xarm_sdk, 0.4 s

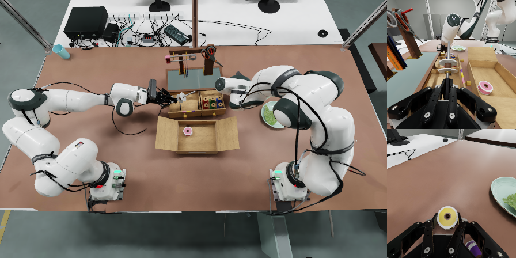R 559 -322 26, 36 -58 -74, -83 -56 3, 57. L 432 134 128, 6 -90 -43, -100 -7 0, 18. Camera -110 8 1027, 37 1 -93, 0 -100 -1
right.set_servo_cartesian([558.8, -321.9, 26.5, 177.3, -42.5, -54.3])
right.set_gripper_position(549)
left.set_servo_cartesian([431.8, 134.0, 127.8, -179.7, -64.8, -86.2])
left.set_gripper_position(168)

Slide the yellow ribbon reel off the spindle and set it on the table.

right.set_servo_cartesian([579.4, -320.2, 26.2, 179.6, -45.2, -55.5])
right.set_gripper_position(162)
left.set_servo_cartesian([431.8, 134.1, 127.8, -179.8, -64.8, -86.1])
left.set_gripper_position(2)
